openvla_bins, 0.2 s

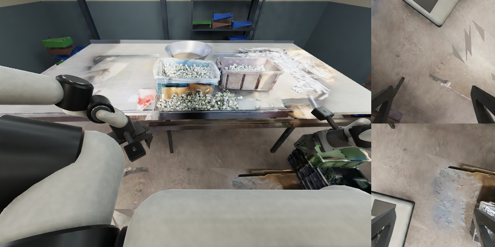R 459 73 532, -12 26 96, 97 -17 17, 89. L -170 97 475, 9 77 63, -82 41 -39, 89. Base. Camera 564, 0 -70 -72

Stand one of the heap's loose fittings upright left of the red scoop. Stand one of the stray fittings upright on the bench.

128 128 128 128 128 128 251 128 128 128 128 128 128 252 136 128 128
